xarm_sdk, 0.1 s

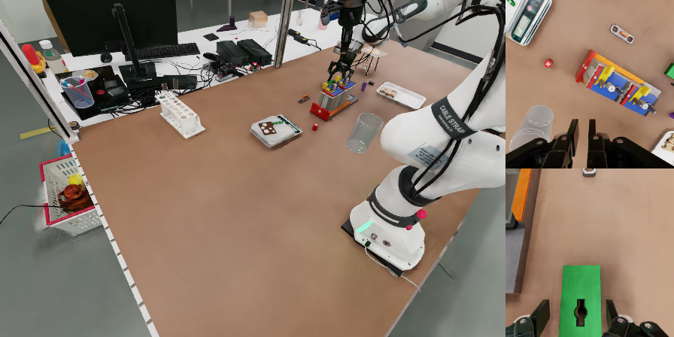R 633 -110 22, -5 46 -89, 100 6 -2, 66. L 466 219 313, -6 -24 -97, 58 -80 16, 16. Camera 4 1103 672, 47 -47 -75, -64 -76 8
right.set_servo_cartesian([633.4, -109.5, 22.3, -178.5, -27.6, 92.7])
right.set_gripper_position(630)
left.set_servo_cartesian([466.1, 219.5, 312.7, 170.7, 10.6, 34.1])
left.set_gripper_position(148)

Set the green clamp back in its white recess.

right.set_servo_cartesian([636.6, -108.6, 19.2, -179.9, -27.8, 92.8])
right.set_gripper_position(632)
left.set_servo_cartesian([466.2, 219.3, 312.6, 170.7, 10.6, 34.1])
left.set_gripper_position(153)
